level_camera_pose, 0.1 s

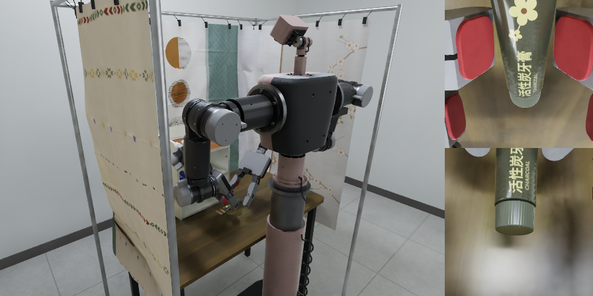R 69 724 1228, -47 75 -46, -70 -1 71, 106. L 41 745 1201, 38 87 32, -65 0 76, 25. Camera 805, 0 34 94, 100 0 0
R517681557453575454430499571106 L510686550538587532435500576025

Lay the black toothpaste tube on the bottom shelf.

R517682557453576455430499571106 L510686550538587532435500576024
